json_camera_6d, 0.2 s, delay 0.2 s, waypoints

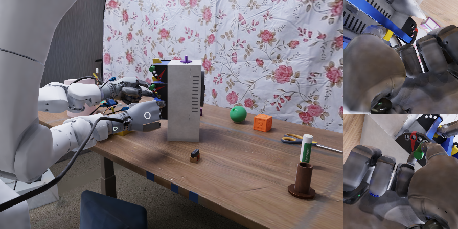R -65 -27 1007, 9 -4 100, -99 -12 8, 13, tips -53 -157 226, -52 -176 226, -25 -142 131, -7 -151 124, 12 -154 121. L -60 -74 1111, 91 42 5, 7 -28 96, 9, tips -49 155 223, -50 172 224, -20 145 129, -1 149 123, 18 154 119. Camera 394, 0 -96 -28
{"right": {"position": [-0.065, -0.027, 1.007], "rotation": [-0.119, 0.992, 0.048, -0.989, -0.123, 0.081], "gripper": 0.013, "thumb": [-0.053, -0.157, 0.226], "index": [-0.052, -0.176, 0.226], "middle": [-0.025, -0.142, 0.131], "ring": [-0.007, -0.151, 0.124], "little": [0.012, -0.154, 0.121]}, "left": {"position": [-0.060, -0.074, 1.111], "rotation": [-0.417, 0.864, 0.281, 0.072, -0.277, 0.958], "gripper": 0.009, "thumb": [-0.049, 0.155, 0.223], "index": [-0.050, 0.172, 0.224], "middle": [-0.020, 0.145, 0.129], "ring": [-0.001, 0.149, 0.123], "little": [0.018, 0.154, 0.119]}}

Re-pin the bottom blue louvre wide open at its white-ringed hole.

{"right": {"position": [-0.065, -0.029, 1.015], "rotation": [-0.118, 0.992, 0.050, -0.989, -0.121, 0.080], "gripper": 0.000, "thumb": [-0.053, -0.157, 0.226], "index": [-0.052, -0.176, 0.226], "middle": [-0.025, -0.142, 0.131], "ring": [-0.007, -0.151, 0.124], "little": [0.012, -0.154, 0.121]}, "left": {"position": [-0.059, -0.074, 1.111], "rotation": [-0.416, 0.865, 0.279, 0.071, -0.275, 0.959], "gripper": 0.000, "thumb": [-0.049, 0.155, 0.223], "index": [-0.050, 0.172, 0.224], "middle": [-0.020, 0.145, 0.129], "ring": [-0.001, 0.149, 0.123], "little": [0.018, 0.154, 0.119]}}
